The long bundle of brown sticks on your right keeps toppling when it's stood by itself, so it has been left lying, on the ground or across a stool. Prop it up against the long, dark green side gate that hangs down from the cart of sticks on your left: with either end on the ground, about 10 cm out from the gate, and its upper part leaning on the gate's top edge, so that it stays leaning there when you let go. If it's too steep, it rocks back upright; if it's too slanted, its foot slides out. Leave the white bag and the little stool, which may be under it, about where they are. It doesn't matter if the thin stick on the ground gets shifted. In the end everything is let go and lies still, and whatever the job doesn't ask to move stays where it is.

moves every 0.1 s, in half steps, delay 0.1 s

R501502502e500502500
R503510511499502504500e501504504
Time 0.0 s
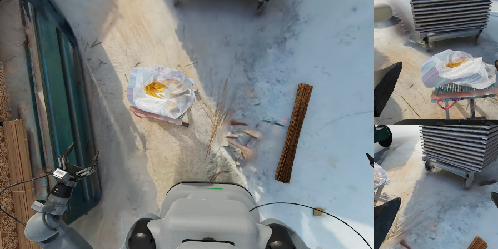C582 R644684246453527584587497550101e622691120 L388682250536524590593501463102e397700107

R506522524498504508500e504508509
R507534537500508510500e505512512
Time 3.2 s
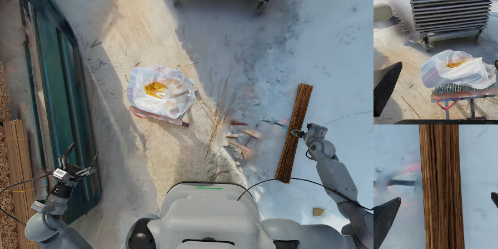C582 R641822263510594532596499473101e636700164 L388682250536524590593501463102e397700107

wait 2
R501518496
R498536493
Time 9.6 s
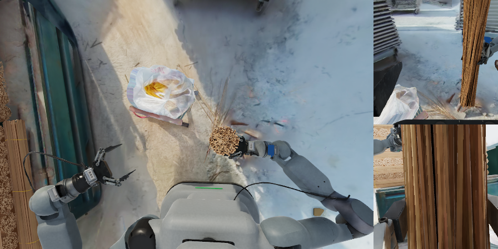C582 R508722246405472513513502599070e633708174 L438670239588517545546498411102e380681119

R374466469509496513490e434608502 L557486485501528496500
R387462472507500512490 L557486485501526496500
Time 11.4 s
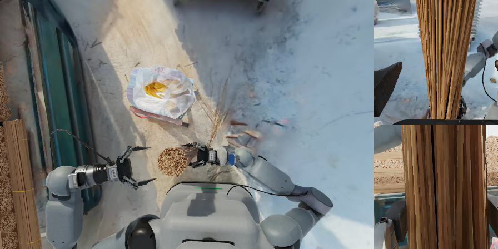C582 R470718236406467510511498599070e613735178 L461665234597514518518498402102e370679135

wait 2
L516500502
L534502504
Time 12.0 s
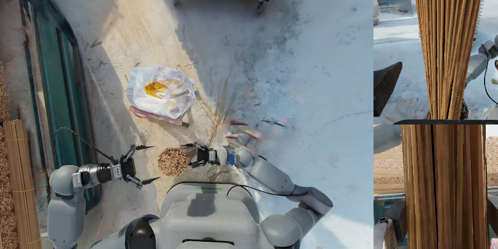C582 R470718236406466510512498599070e613735178 L465665235597514518519499402102e369678137

L578508503
L577512507
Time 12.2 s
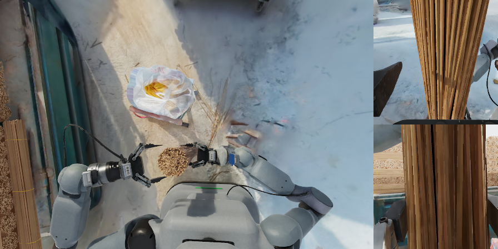C582 R470718236406467510512498599070e613735178 L473665236597515518519499402102e367678141

L565512506
L553512501
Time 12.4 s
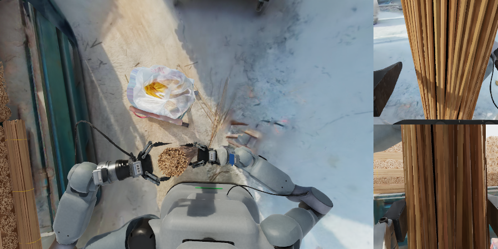C582 R470718236406467510512498599070e613734178 L480666237597515518519500402102e366677145

L535508500
L525506500
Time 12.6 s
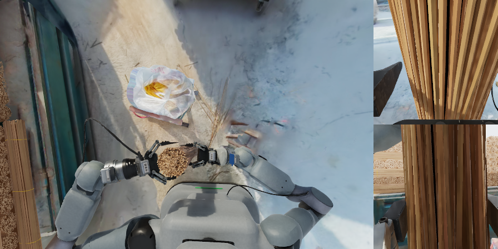C582 R470718236406467510512498599070e613734178 L485667238597515518518500402102e365676149

L512502501500500500460
L504502499500500500460
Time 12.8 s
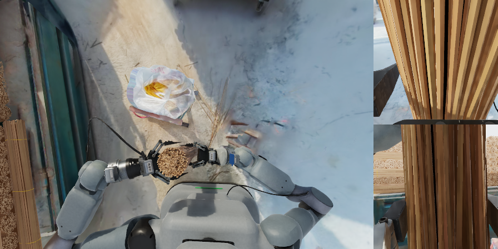C582 R470718236406467510512498599070e613734178 L487667238597515518518500402097e364676151

L500502500500500500460
L498502500498500500460
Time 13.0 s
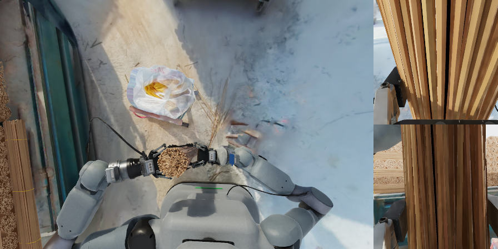C582 R470718236406467510512498599070e613734178 L487667238597515518518500402072e364676151

L498502500498500500460
L498502500498500500460
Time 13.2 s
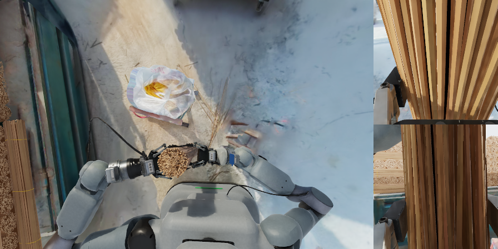C582 R470718236406467510512498599070e613734178 L487667238597515518518500402073e364676151

hold
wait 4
R500500500500500500533
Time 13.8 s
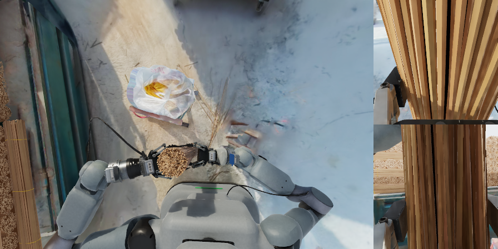C582 R470718236406467510511498599070e613734178 L487667238597515518518499402073e364676151

R500500500500500500533
R498508500500500498529
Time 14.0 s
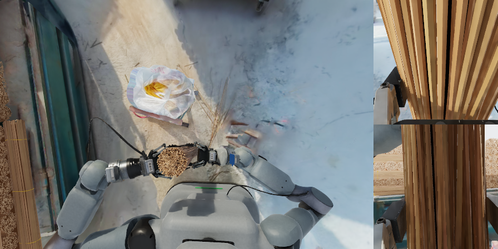C582 R471715236407464510512497599081e613735178 L487669238597516518518498402072e364676151

R498528501497498495511 L500484502507500498490
R498524501 L499486504
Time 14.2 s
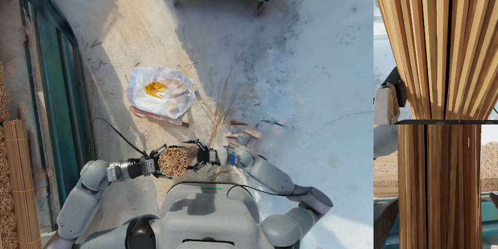C582 R471715236407464510512497599100e613735178 L487669237597516517518497402072e364676151

R496516499 L499490504
R499506498 L500494502
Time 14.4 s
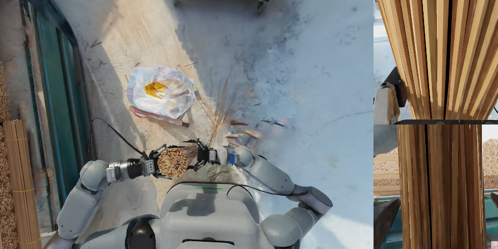C582 R470717237407465510511497599101e613735178 L487669238597516517518499402072e364676151

L500496500
R517510498
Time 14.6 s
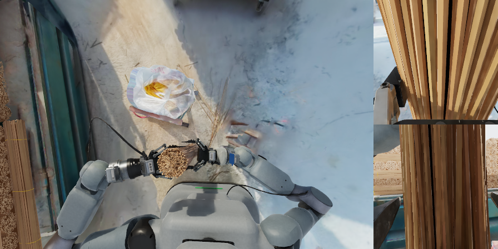C582 R470717236407465510511497599101e613735178 L487668238597515518518499402072e364676151

R536516497
R559524496 L489502501
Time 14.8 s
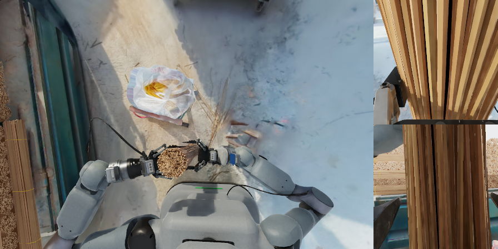C582 R472718236407465509511497599101e615733177 L487668238597515518518499402072e364676150

R569526495 L477506502
R573532495 L455514507
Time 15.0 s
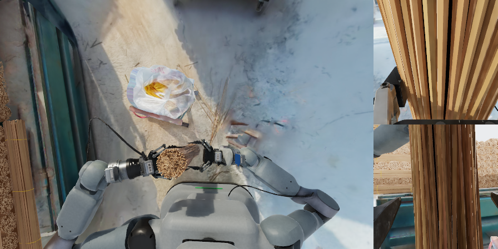C582 R478720235407465509510498599101e618730175 L486668237597515517517500402072e364676150

R573532495 L442518510
R562528499e520476462 L420524515498496500490
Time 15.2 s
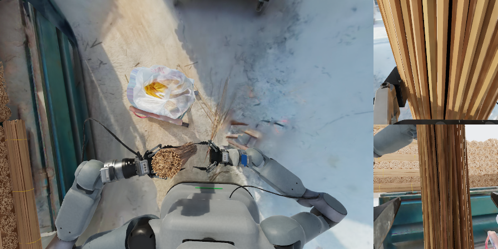C582 R486723234407465509510498599101e622726173 L481669238597515517517500401072e365676147

R549522500e508488461 L407528516498492500490
R537514501 L392532521496482499490
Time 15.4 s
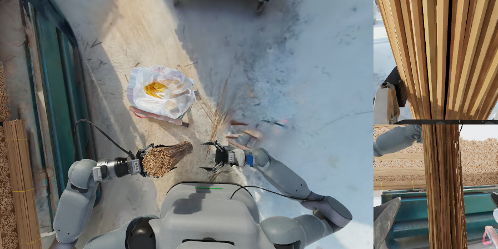C582 R492725234407466509510497599101e624723170 L473671239597515518518501402072e367676142

R527510500 L387532517494478499490
R512504501 L387534517495470497490
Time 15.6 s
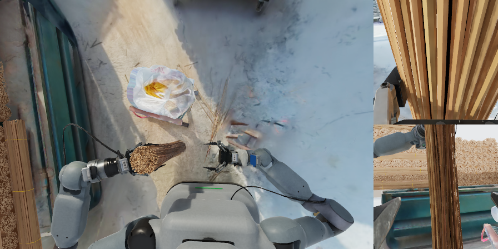C582 R495726234407466509511498599101e624722168 L462674240596515524524500403072e370677135

R506502501e489514477 L389534516495464497490
Re484518473 L396532513495462497490
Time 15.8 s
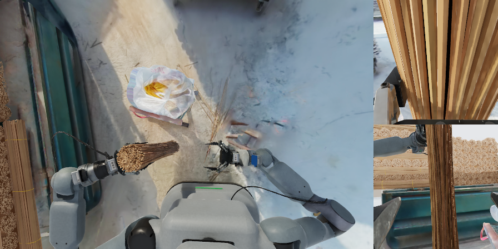C582 R496727233406466509510498599101e624722167 L450677243593514535536499407072e374677127

R501500504 L401532510495462497490
L403532511497460497490
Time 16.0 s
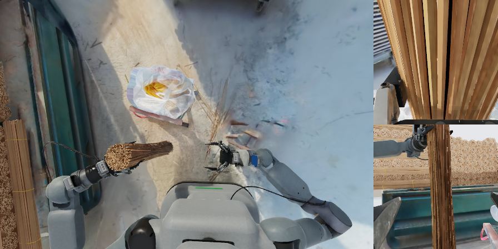C582 R496727233407466509511498599101e623724164 L439680244587513548548497412072e380678118

L403532511497460497490
Re487514478 L405530509495460495490
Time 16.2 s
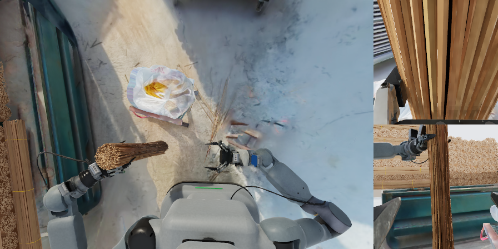C582 R496727234407466509511498599101e623724164 L429682246579513560561497421072e386678112

Re484518473 L405530509495462495490
L405530509495462497490
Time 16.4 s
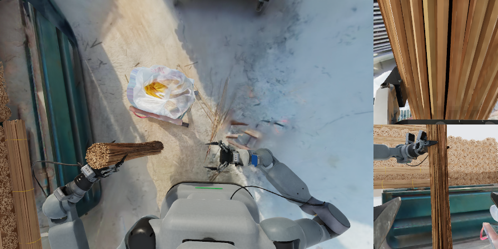C582 R496727234407466509511497599101e622725163 L418685247570512571572495430072e391679107

L403530511497462497490
L405530509497462497490e537518474
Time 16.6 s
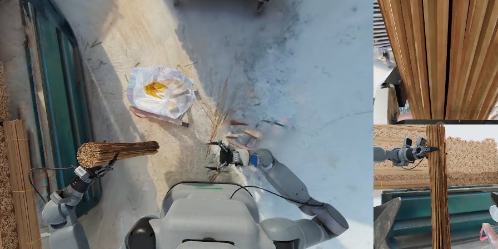C582 R496727234407465509511498599101e621726162 L408688248559512580581493441072e395679103

Re485514478 L407530510497462495490e534522480
Re482516475 L407528510497462495490
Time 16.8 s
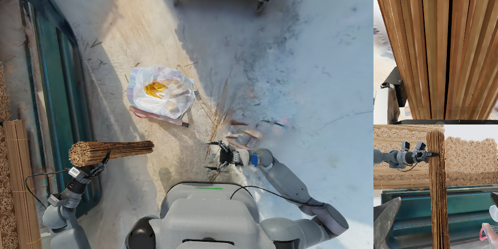C582 R496727234407466509511497599101e621727161 L397691250547513588588492454072e399681101

L407530510497462495490
L409528508497462497490
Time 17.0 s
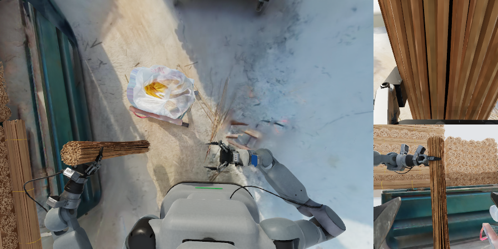C582 R496727234407465509511498599101e619728160 L386694251534513593594490468072e401682099

L411526509497464497490
L413526511497464497490
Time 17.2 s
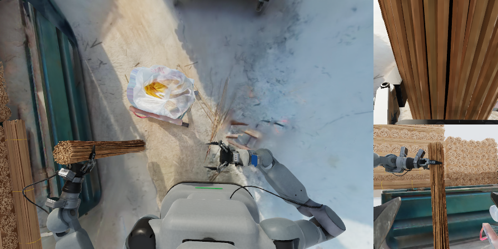C582 R496727234407466509511498599101e619728160 L375696252519513597598489482072e403684098

Re484514480 L413526511499464496490
Re482514479 L413524511499464496490
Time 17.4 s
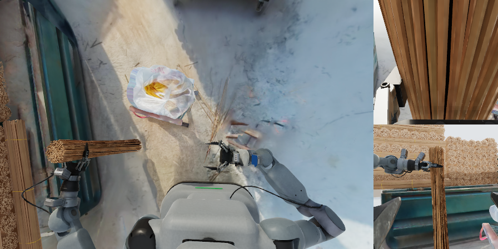C582 R496727234407466509511497599101e619729159 L364699253505514599599488496072e404685098

L415524512499464496490
L410524515499464498490e485534517
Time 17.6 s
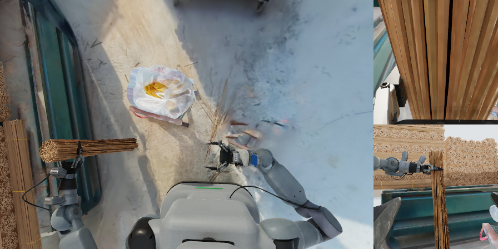C582 R496727234407465509511498599101e617730158 L354702254491515598598486511072e404687099

L408524514499466498490e478538523
L405524518498472500490
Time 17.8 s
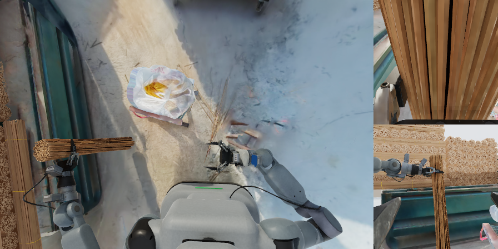C582 R496727234407466509511498599101e617730158 L343705254477516596596485525072e402690101

Re487510485 L401524519498476500490
Re487510485 L404522515500484500490
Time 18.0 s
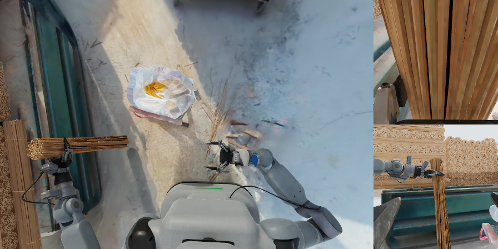C582 R496727234407466509511497599101e617730157 L332708256468517593592485535072e398693104

L412518513502490500490
L427512513
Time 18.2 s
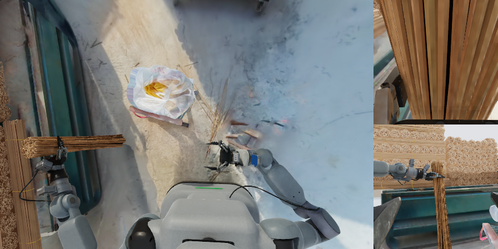C582 R496727234407466509511498599101e616731156 L322712257463518591590484540072e394695108

L441508512
L462502511
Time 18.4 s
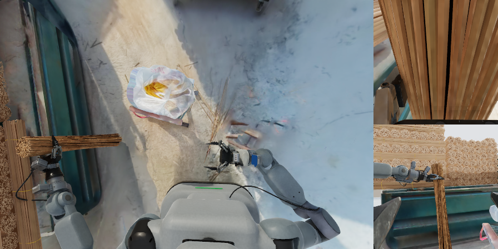C582 R496727234407466509511498599101e616731156 L314714257461518590589483542072e391695111

L475498508
Re491506487 L494494509
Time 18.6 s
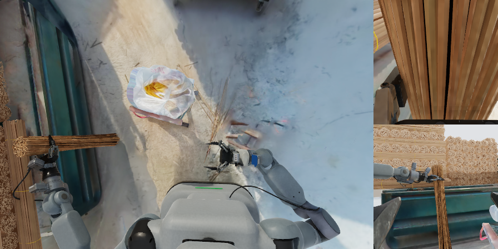C582 R496727234407466509511497599101e615731156 L310715257461518590589483542072e389695113

Re493506488 L506490510
L510488511
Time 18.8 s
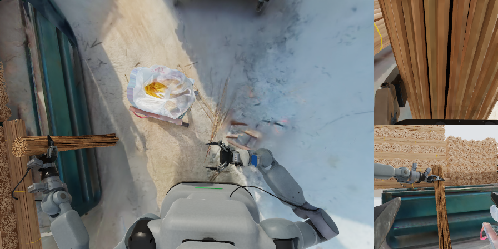C582 R496727234407466509511497599101e615732155 L309715257460518590589483543072e389695113

L512486511
L512486511
